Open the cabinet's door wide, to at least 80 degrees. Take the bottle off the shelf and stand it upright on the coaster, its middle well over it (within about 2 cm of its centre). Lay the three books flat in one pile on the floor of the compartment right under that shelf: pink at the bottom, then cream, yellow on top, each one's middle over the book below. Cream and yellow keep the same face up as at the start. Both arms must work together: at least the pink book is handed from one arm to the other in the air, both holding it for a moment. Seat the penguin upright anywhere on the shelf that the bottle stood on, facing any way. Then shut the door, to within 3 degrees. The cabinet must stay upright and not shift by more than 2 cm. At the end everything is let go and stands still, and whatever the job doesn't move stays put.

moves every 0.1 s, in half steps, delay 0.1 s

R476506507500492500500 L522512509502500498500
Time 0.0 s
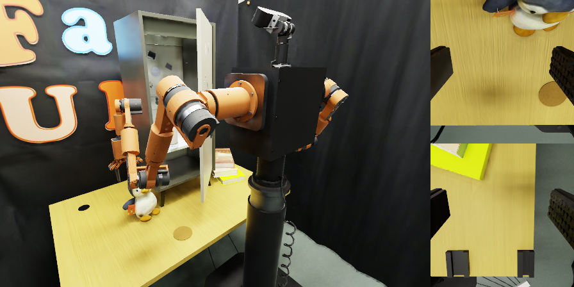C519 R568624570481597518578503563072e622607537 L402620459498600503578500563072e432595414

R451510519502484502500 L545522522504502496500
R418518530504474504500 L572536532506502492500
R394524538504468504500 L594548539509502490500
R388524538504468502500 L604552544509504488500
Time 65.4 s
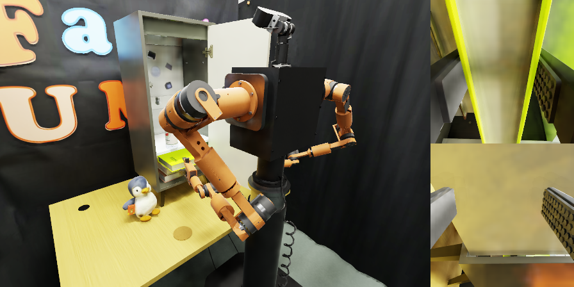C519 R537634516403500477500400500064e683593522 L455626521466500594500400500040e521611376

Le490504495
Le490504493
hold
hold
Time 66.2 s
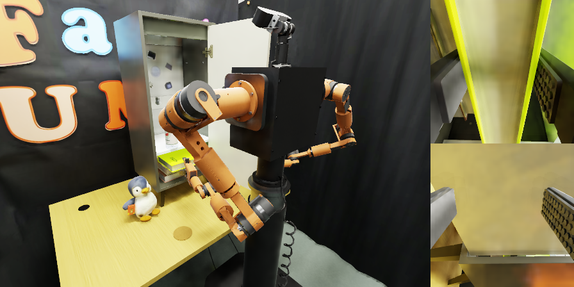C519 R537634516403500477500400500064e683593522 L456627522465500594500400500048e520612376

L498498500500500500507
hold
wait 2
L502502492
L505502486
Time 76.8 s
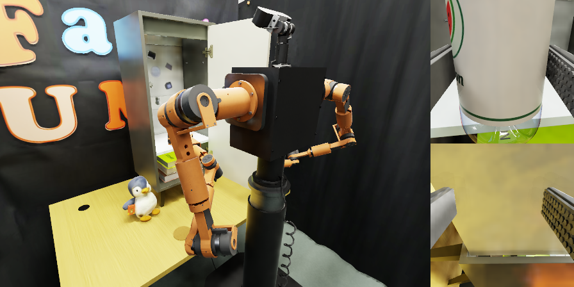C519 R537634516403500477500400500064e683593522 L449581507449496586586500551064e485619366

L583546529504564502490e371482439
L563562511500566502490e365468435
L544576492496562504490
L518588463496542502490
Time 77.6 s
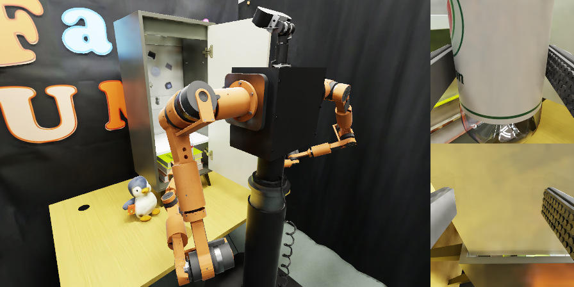C519 R537634516403500477500400500064e683593522 L464613497508496600600502492064e487614344

L493596405502482498490
L495594406500484496490
L497592406500486496490e547474479
L497592406500488496490e523482477
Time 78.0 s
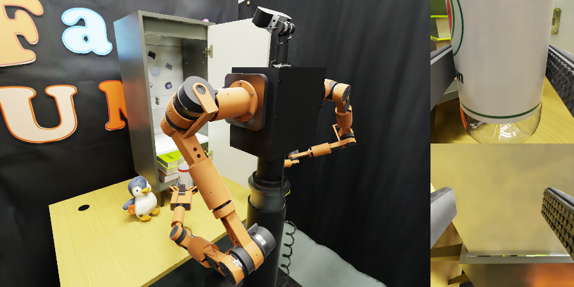C519 R537634516403500477500400500064e683593522 L463633476496495600600502505064e513607341

L493594405502488494490
L491592407500482496490
L489590409498478498490e514494501
L493578446500486500490e484510507
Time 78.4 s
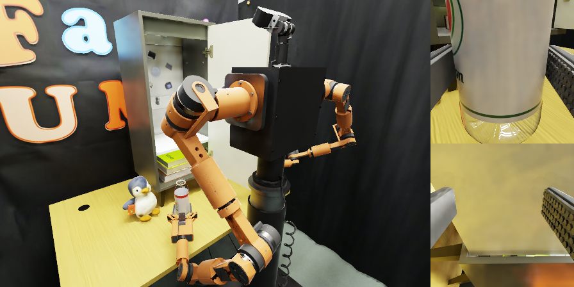C519 R537634516403500477500400500064e683593522 L461654456484495599599500516064e517605339

L497568482
L496544498
L498530502
L500518502
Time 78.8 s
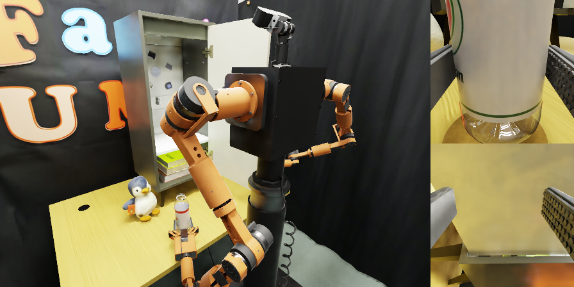C519 R537634516403500477500400500064e683593522 L461667451480495598598499520064e513608342

L500510502
L500504500e488502491
L500502500e493500490
hold
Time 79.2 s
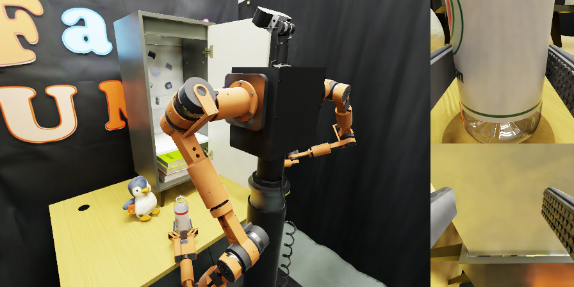C519 R537634516403500477500400500064e683593522 L461669451479495598598500521064e511609343

hold
hold
L500500500500500500514
L500500500500500500510
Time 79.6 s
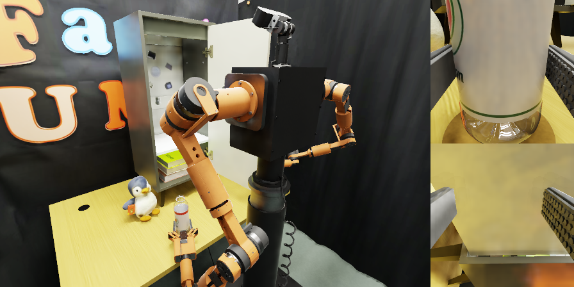C519 R537634516403500477500400500064e683593522 L461669451479495598598500521064e510609343

L500500500500500500508
hold
hold
hold
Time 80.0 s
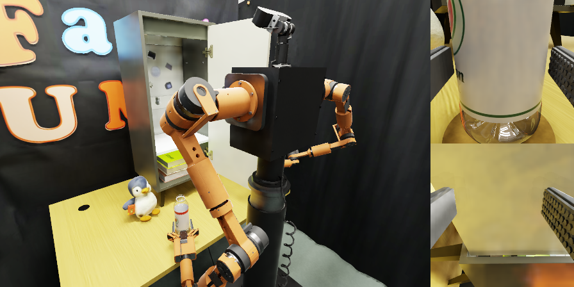C519 R537634516403500477500400500064e683593522 L461669451479495598598500521071e510609343

hold
L501500490
L503500480
L508492462
L511484447
L510470434500500496500
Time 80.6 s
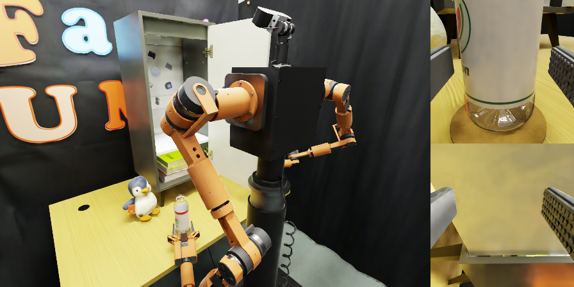C519 R537634516403500477500400500064e683593522 L462668445480495598598500520071e511607339

L506456428500502494500
L461476446504506470500e456478430
L418498468507512446500e397500440
L400502493507512442500
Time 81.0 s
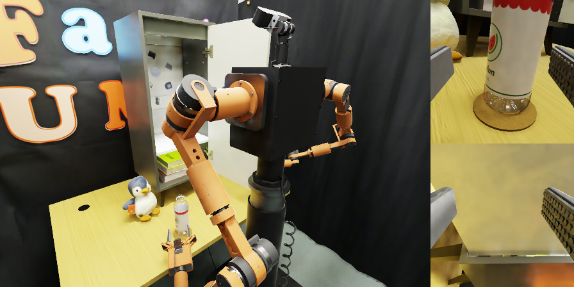C519 R537634516403500477500400500064e683593522 L457662432482496598597481517071e507602327

L399500513507508444500
L399500525507506444500
L398500535505506442500
L398496543503506442500
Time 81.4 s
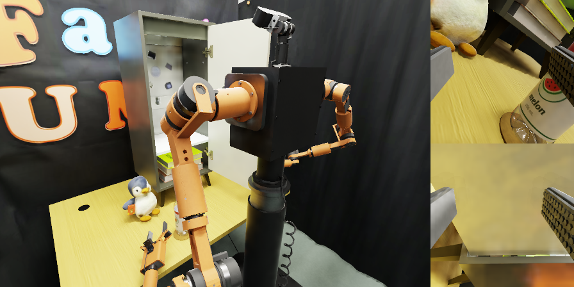C519 R537634516403500477500400500064e683593522 L435662435486497599578439509071e484604324

L397496545503506442500
L397496545503504442500
L395494544501502442500
L398492543499502442500e385478524
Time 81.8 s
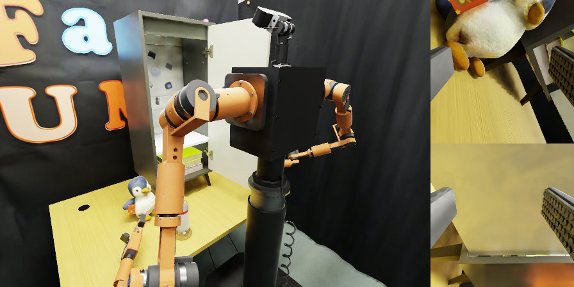C519 R537634516403500477500400500064e683593522 L412662445489500599541409505071e461604328

L398492543497502444500e384472530
L418492534496502456500
L441492525498500470500
L471496512499500486500
